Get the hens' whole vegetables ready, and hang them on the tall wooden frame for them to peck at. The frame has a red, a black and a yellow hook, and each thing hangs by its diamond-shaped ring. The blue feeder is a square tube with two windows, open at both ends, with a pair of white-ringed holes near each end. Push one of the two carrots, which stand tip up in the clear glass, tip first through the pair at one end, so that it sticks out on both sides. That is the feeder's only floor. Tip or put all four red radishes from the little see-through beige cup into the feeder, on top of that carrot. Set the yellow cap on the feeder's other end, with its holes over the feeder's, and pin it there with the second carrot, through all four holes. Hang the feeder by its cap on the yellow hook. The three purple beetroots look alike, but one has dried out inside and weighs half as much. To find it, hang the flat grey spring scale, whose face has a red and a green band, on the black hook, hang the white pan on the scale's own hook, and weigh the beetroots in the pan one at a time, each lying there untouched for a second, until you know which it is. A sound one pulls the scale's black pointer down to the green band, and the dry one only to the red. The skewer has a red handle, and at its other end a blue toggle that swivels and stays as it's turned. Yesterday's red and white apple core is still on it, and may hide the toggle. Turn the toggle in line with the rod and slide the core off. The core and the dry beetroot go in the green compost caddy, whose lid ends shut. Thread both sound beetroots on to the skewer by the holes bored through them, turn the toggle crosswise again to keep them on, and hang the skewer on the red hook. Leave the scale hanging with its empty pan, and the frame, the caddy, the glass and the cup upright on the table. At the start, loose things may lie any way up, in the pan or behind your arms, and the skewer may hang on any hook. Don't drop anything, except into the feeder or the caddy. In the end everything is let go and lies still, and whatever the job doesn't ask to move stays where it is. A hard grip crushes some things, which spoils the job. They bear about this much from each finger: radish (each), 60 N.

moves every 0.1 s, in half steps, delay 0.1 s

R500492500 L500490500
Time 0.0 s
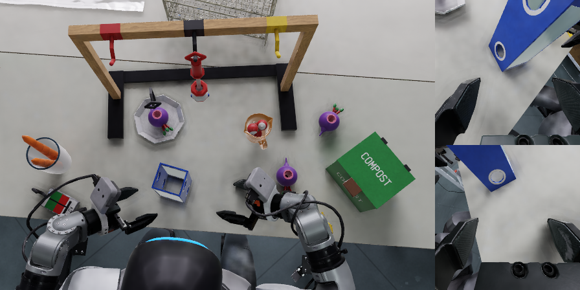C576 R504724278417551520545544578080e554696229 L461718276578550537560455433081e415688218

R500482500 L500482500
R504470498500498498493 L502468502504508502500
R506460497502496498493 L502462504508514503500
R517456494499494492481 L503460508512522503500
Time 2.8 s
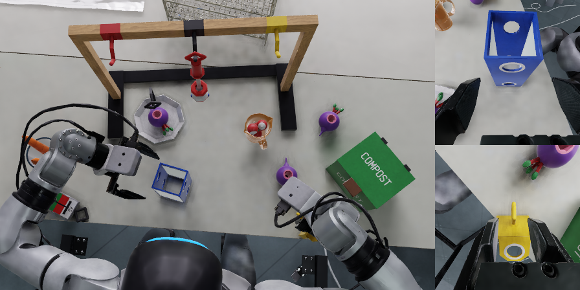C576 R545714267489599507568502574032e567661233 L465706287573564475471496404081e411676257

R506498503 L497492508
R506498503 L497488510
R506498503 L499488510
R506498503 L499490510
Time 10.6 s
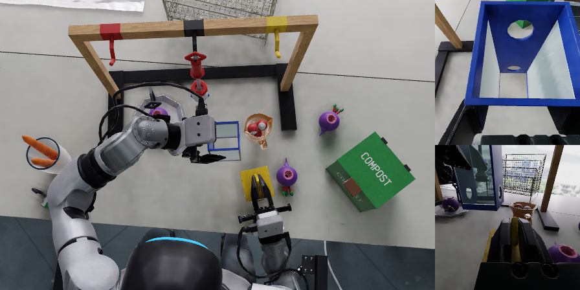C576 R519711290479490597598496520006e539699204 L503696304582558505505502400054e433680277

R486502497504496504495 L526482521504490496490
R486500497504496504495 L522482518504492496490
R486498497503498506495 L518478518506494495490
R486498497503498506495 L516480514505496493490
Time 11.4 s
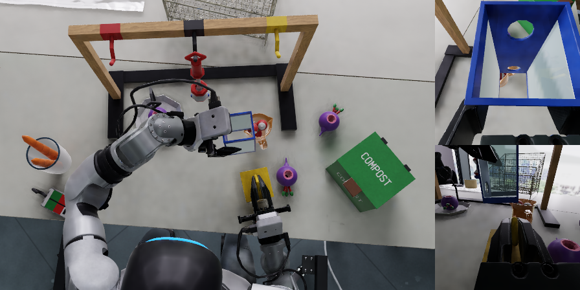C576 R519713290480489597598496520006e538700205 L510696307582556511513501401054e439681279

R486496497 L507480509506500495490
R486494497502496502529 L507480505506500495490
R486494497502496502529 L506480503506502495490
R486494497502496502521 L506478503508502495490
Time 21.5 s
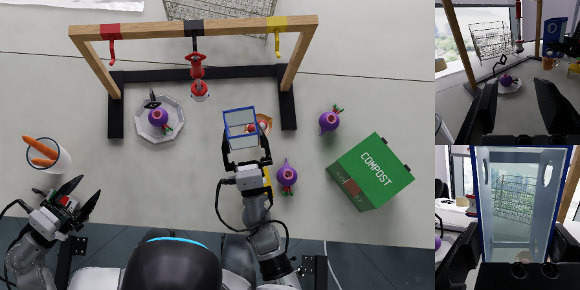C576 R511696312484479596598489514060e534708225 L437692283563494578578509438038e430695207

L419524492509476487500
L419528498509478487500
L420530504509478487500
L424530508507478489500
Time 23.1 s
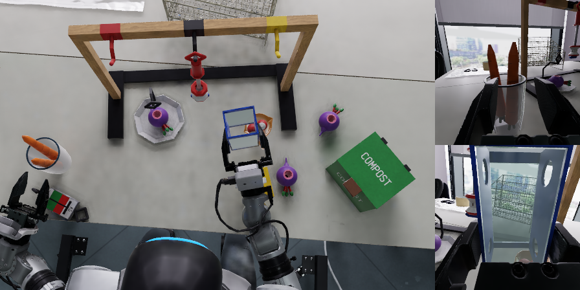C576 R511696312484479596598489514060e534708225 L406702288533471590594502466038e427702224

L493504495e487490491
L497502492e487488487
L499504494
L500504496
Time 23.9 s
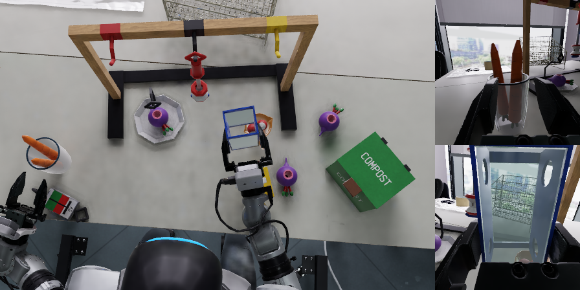C576 R511696312484479596598489514060e534708225 L405703288533472590594502467038e426701224

hold
hold
L500498504
L503498508
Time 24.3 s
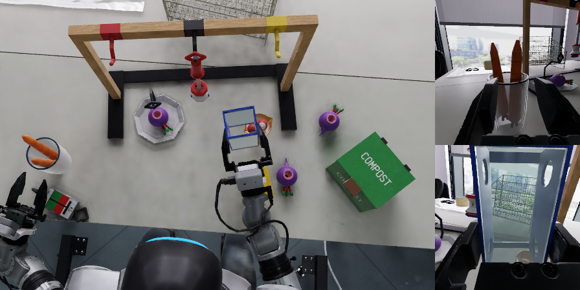C576 R511696312484479596598489514060e534708225 L406703288533472590594502466038e425700223

L508496515
L512494521
L515494529
L515494529
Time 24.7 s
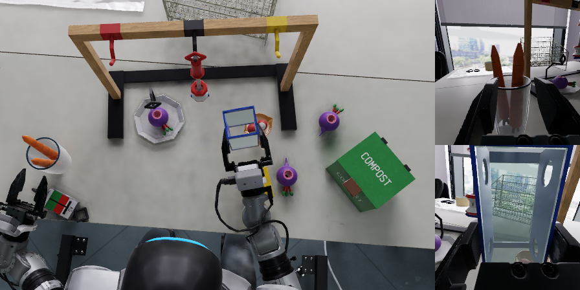C576 R511696312484479596598489514060e534708225 L406702290532471590594502467038e425700224

L515494527
L512496517
L510498515
L510496515
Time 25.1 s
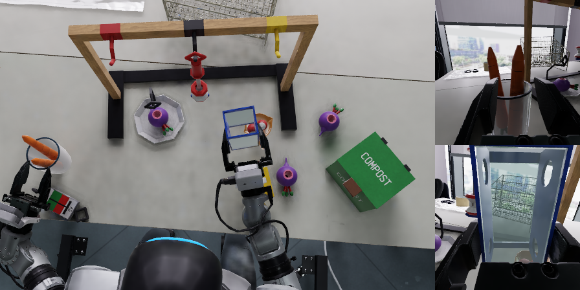C576 R511696312484479596598489514060e534708225 L408701294532472590594502467038e426701224

L510496517
L510496515
L508498515
L507498513
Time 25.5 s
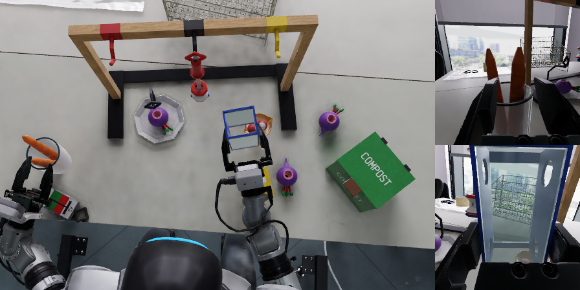C576 R511696312484479596598489514060e534708225 L409700296532472590594502467038e426701225

L507498509
L507498505
L504498504
L502500504
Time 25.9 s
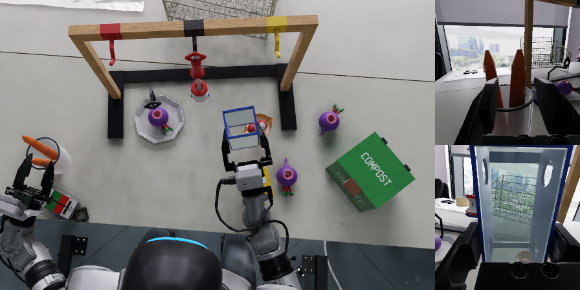C576 R511696312484479596598489514060e534708225 L409700297532472590594502467038e426701225

L502502504498502502462
L502502502498502502462
L502502502500500500477
L500502502500500500485
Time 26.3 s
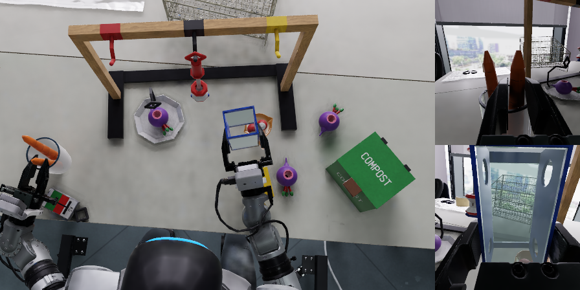C576 R511696312484479596598489514060e534708225 L410700298533472590594503466016e425701226

L500502502500500500485
L500502500500500500485
hold
hold
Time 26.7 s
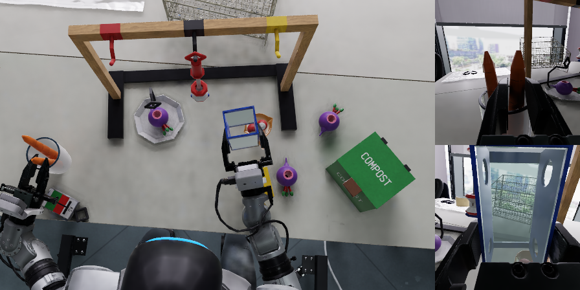C576 R511696312484479596598489514060e534708225 L410700298533472590594503466015e425701226

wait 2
L500490498
L500480498
L502452498
L502430498
L502402498
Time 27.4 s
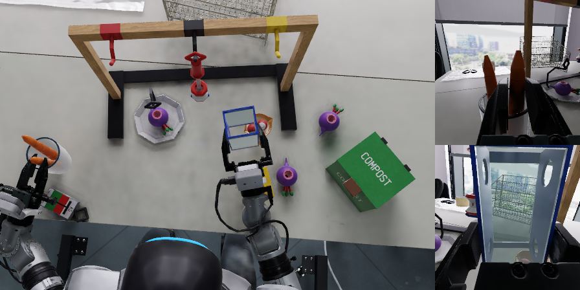C576 R511696312484479596598489514060e534708225 L410698298533474591594502466015e425700224

L504390498
L514394495506502499490
L521404490506504499490
L539426484506508499490
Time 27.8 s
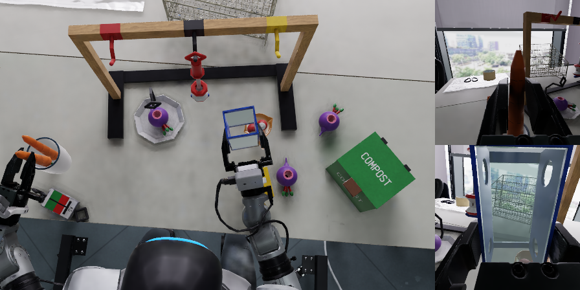C576 R511696312484479596598489514060e534708225 L410683297533474591594503466015e421694218

L552442479504510502490
L570462479502514504490
L579476482501514508490
L565484487503512506490
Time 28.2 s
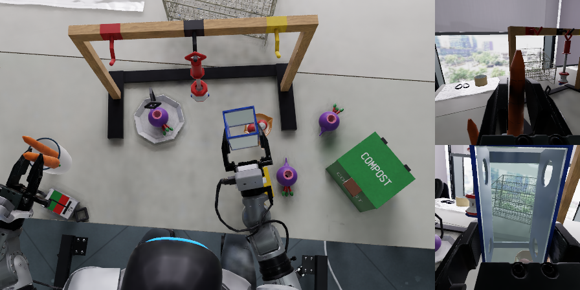C576 R511696312484479596598489514060e534708225 L420673294540475588592504460015e420690212

L568498497497512510490
L573508503493514515490
L571512505492514517490
L569522511488514519490
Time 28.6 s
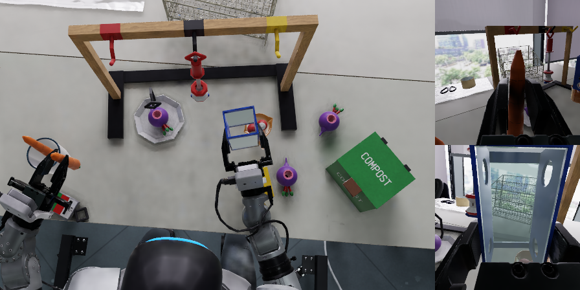C576 R511696312484479596598489514060e534708225 L430673293547478586588508454015e421689210

L570532519484516524490
L558528516486514522490
L552534521484512524490
L551544527479512526490
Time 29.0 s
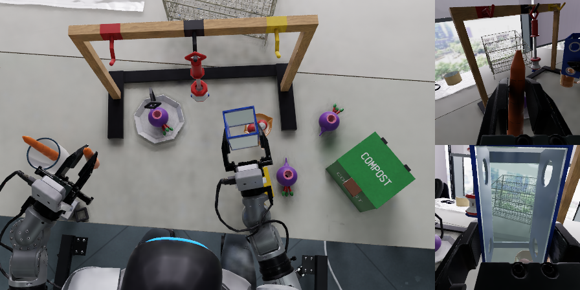C576 R511696312484479596598489514060e534708225 L443678297557494582582515444015e417687214

L538534520484508520490
L532540519482506520490
L532544521478508524490
L539552524473512533490
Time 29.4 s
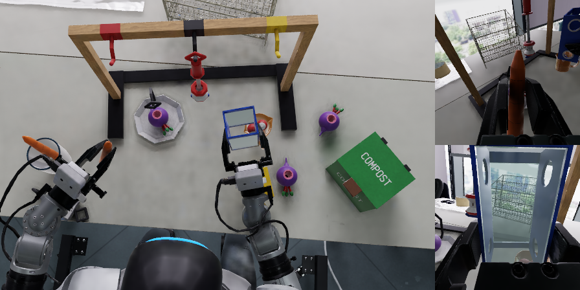C576 R511696312484479596598489514060e534708225 L450685301562512578576519437015e412685221

L534556521471510533490
L530558515469508531490
L527556511469506529490
L523556508467506530490
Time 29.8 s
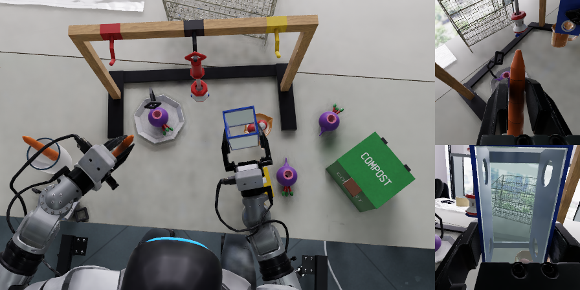C576 R511696312484479596598489514060e534708225 L456694305562538569566523429015e407680234

L521556504467506532490
L516558498465504532490
L515558492463504532490
L513556489463504532490
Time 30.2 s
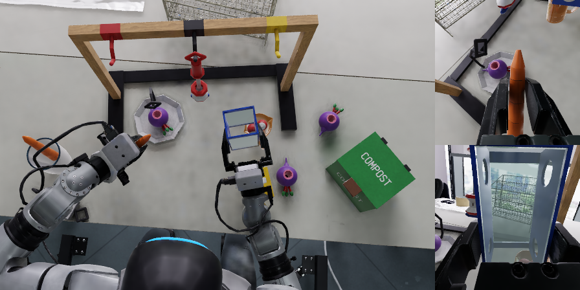C576 R511696312484479596598489514060e534708225 L461702306556560557558522421015e408675247

L511556485461504532490
L510554479461504532490
L508550477463504532490
L505546473463504534490
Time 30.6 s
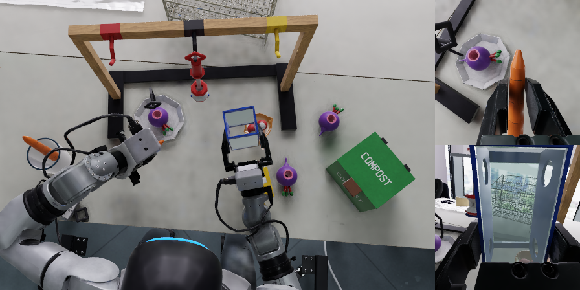C576 R511696312484479596598489514060e534708225 L465710303545580540551514415015e413675261

L507542471465504534490
L507538469465504532490e550492553
L505534469467504530490e541476546
L504534476474502523490
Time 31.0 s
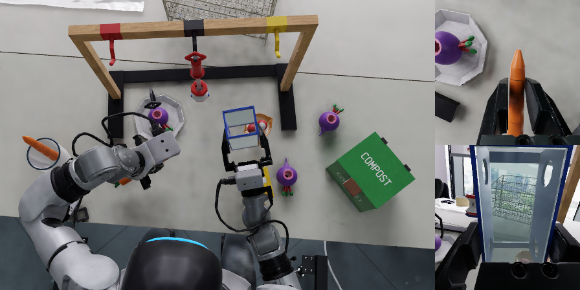C576 R511696312484479596598489514060e534708225 L468716299531592523546507411015e422677271

L506534479481500514490
L507526489489500509490
L506516499494500505490e507486509
L504512504e499478508
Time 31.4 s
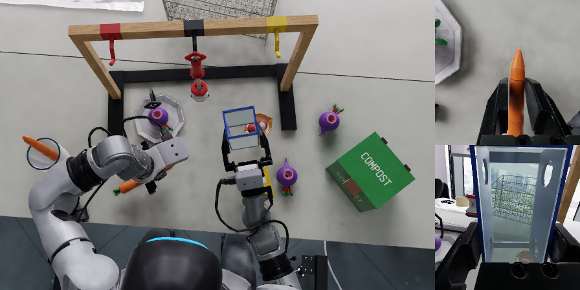C576 R511696312484479596598489514060e534708225 L468723294519598509544499410015e426676275

L507508507
L509510505
L507502511
L507502511
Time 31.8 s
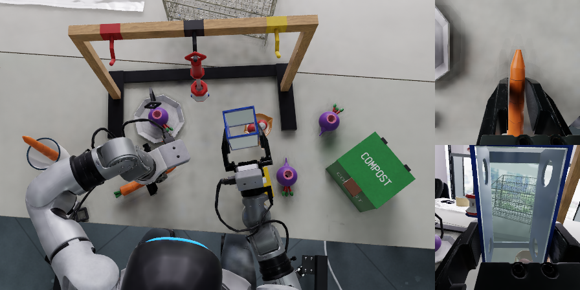C576 R511696312484479596598489514060e534708225 L468726293518598507544498410015e426674275

L507504511e499478506
L507502509e499478506
L509496509
L511494505502500496524
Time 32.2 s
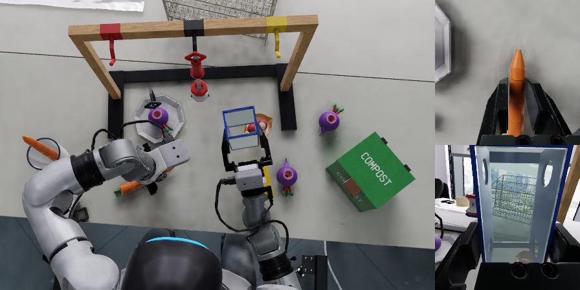C576 R511696312484479596598489514060e534708225 L467728294518598508544499410015e426672275

L509492507502500496524
L507492509504500498518
L503492512
L503492510
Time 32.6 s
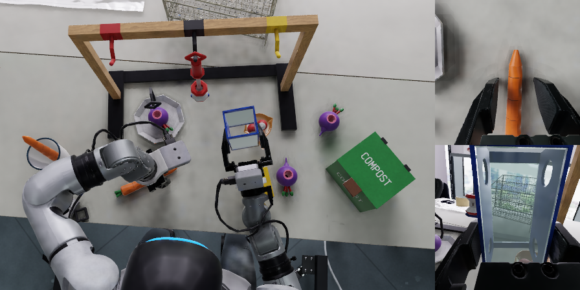C576 R511696312484479596598489514060e534708225 L468728294519598507544498410038e426672276

L505494508
L505496506
L504496504
L504498502
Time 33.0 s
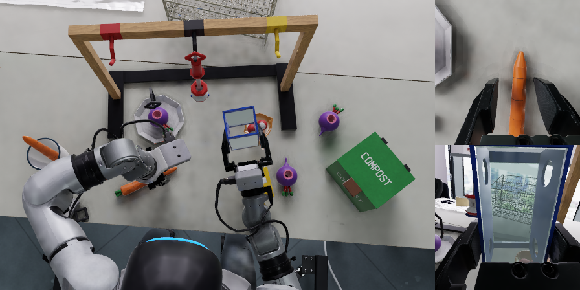C576 R511696312484479596598489514060e534708225 L468728295519598509544500410038e426672276

hold
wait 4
L496492496
L491486495
L485476489500502496500
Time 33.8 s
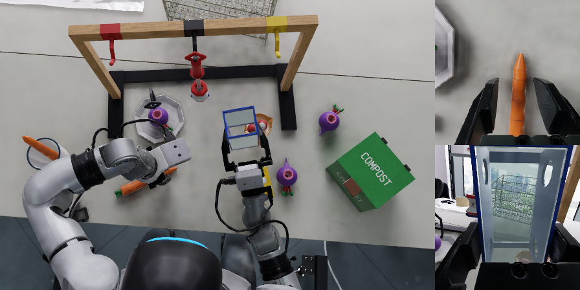C576 R511696312484479596598489514060e534708225 L468727295520598509544500410038e425671275

L479472488499502492500
L476472486502504484505e452462465
L478476484506508477505e447464453
L478486482507510471505
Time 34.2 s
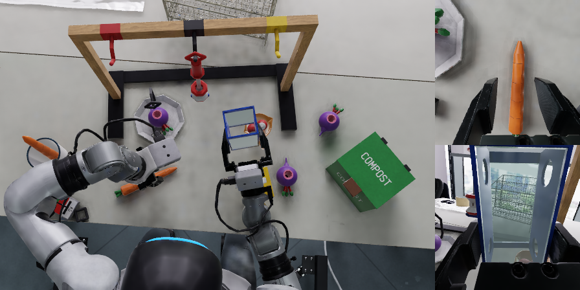C576 R511696312484479596598489514060e534708225 L464721294526596510544498410041e419667271

L484490482508514463500
L483488488514516458505
L481486490518518456500
L479488488517518454505
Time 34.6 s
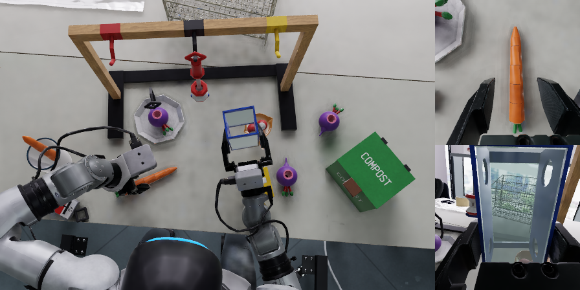C576 R511696312484479596598489514060e534708225 L459720290546588513539493408047e410661259

L472490487517518454500
L456498484520516456500
L450502481518514462500
L456502484513510474500
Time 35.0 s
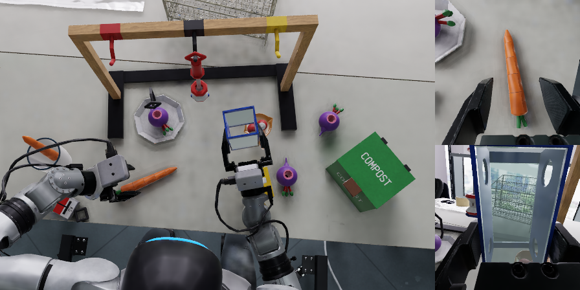C576 R511696312484479596598489514060e534708225 L453719288569570516529493404051e407658250

L458504486510508483500
L464510484507506485500
L462514482505504487500
L468510483503502492500
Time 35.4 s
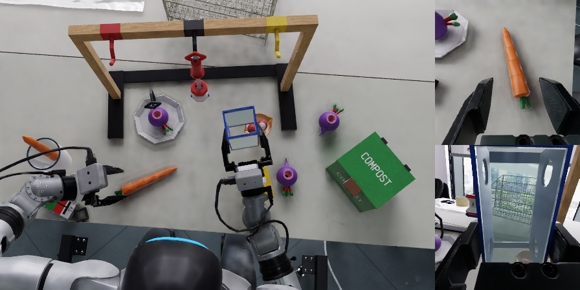C576 R511696312484479596598489514060e534708225 L447720286579559516522497403051e406660249

L472508487501500494500
L479508488
L479510488498498496500
L479510488
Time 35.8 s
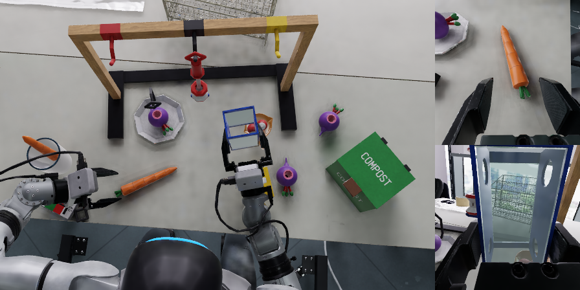C576 R511696312484479596598489514060e534708225 L444720286582555517520500402051e406663248

L476512486498498496500
L476512486
L481510488
L485508491
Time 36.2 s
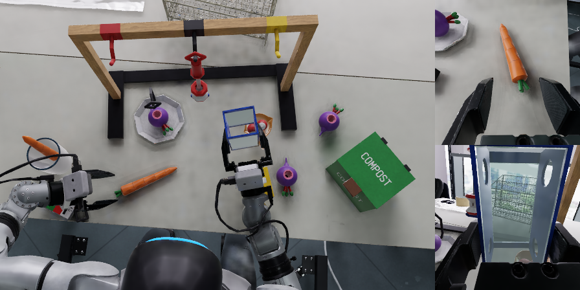C576 R511696312484479596598489514060e534708225 L442721285583552517519500402051e406665248

L489508489494498501500
L489508489494498501500
L491508491494496501500
L491508491494496503500
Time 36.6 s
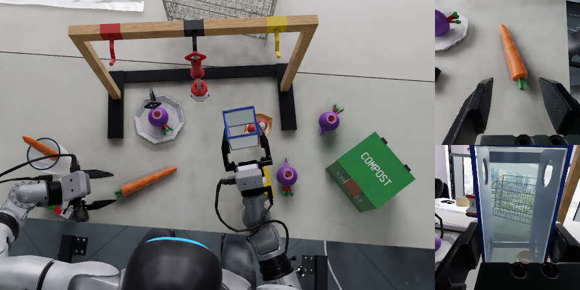C576 R511696312484479596598489514060e534708225 L442721285584552516519500402051e406665248

L493506493
L493504495
L494502499
hold
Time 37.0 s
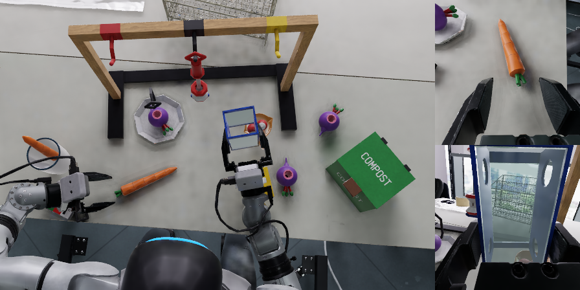C576 R511696312484479596598489514060e534708225 L441722284583553516520498402051e406665248

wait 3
L504502500
L508504501
L516512502
L524516502
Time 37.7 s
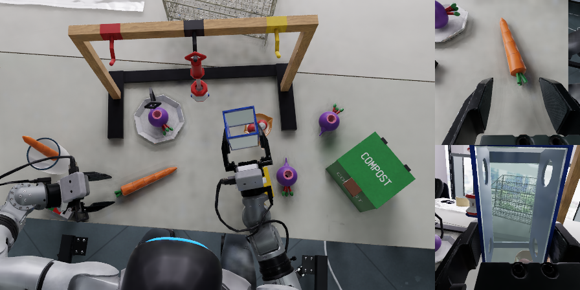C576 R511696312484479596598489514060e534708225 L441723284583554517521498402051e406666248

L530520503
L530520503500500500500
L528518503
L520510502
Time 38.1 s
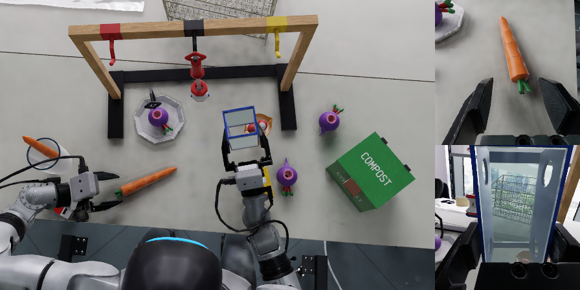C576 R511696312484479596598489514060e534708225 L445726285582554518522498403051e406667249

L518508500
L518508502
L522508502
L520508502
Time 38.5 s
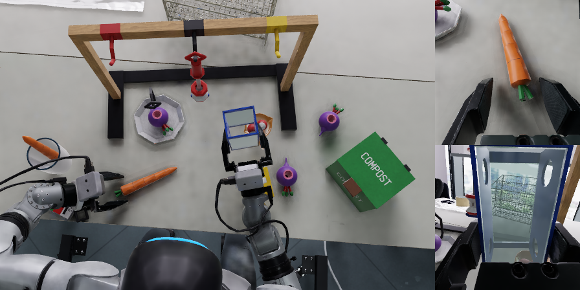C576 R511696312484479596598489514060e534708225 L447727285582555518523498403051e407669249

L518508500
L518508502
L514506501
L510504497
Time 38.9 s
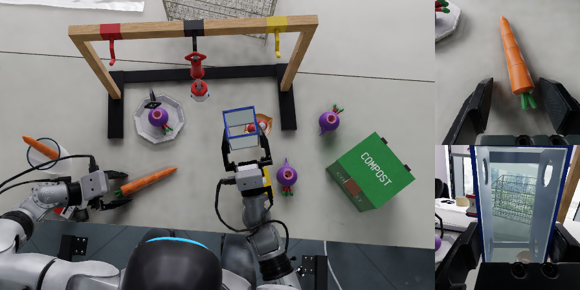C576 R511696312484479596598489514060e534708225 L449728286582554519523499403051e407670250

L508504495
L508504495
L506504495498502500460
L506504495498502500460
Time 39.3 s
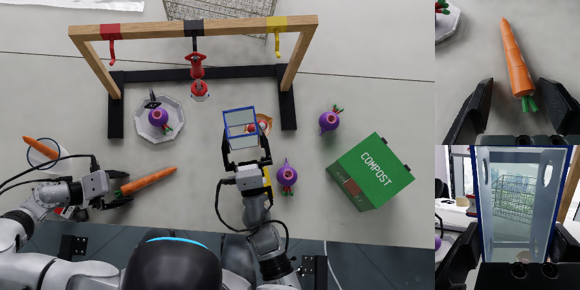C576 R511696312484479596598489514060e534708225 L449728286582554519523499403044e407670250

L503504494498502500463
L502504496498502500479
L502504496498502500479
L502504496498500500479
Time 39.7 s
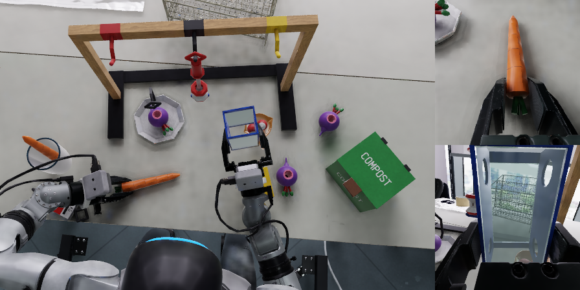C576 R511696312484479596598489514060e534708225 L450728286582553519523499403022e407670250

hold
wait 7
L500496498
L500488498
L506474503502502498490
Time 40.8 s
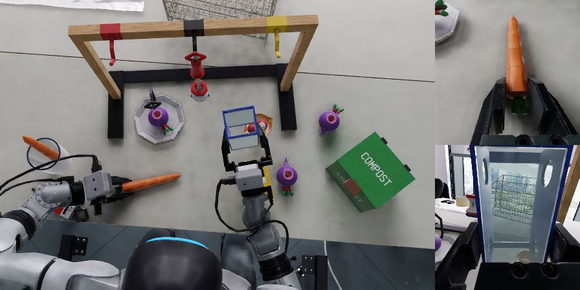C576 R511696312484479596598489514060e534708225 L450728286582554518523498403022e407670250

L511460511506502497490
L529448527511504493490
L542438540517504490490
L555438545523504488490
